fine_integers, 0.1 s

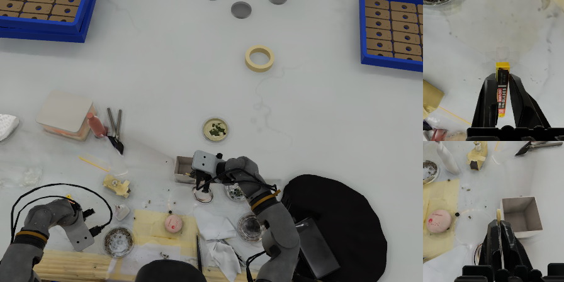R 351 24 110, 5 74 -67, 100 -8 -1, 2. L 208 327 40, 9 7 -99, -61 79 0, 13. Camera 39 -40 1030, 42 2 -91, 11 -99 2
35119,2439,10957,-17983,-16619,-7952,242,20793,32742,4006,-9849,28639,543,1309

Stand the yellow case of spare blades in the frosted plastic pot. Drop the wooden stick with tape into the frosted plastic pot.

35466,2793,11441,-18070,-16128,-8427,0,20814,32739,4024,-9844,28633,538,730
